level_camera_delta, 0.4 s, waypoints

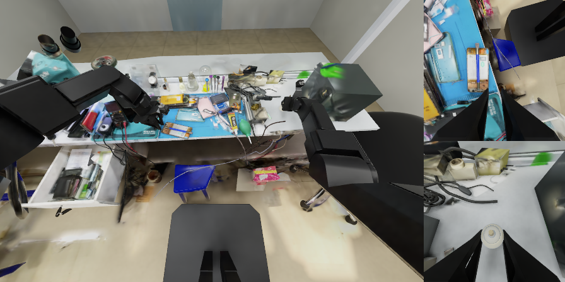R 396 524 533, 3 65 76, 100 0 -5, 34. L -223 463 340, 30 95 -7, -24 0 -97, 22. Base. Camera 574, 0 87 50, 100 0 0

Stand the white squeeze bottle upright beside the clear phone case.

R492462497500498499466 L500500500500500500502 B500500500
